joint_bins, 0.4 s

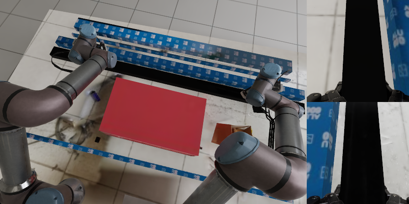R joints 71 -39 67 -124 -107 -111, 778 -529 16, 0 -31 -95, -100 -2 0, 68. L joints 90 -43 73 -119 -71 89, 750 530 19, -1 31 -95, 100 3 0, 68. Camera 277 -36 938, 32 9 -94, 28 -96 0

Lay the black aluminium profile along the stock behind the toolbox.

128 128 128 128 128 128 97 128 128 128 127 128 128 97
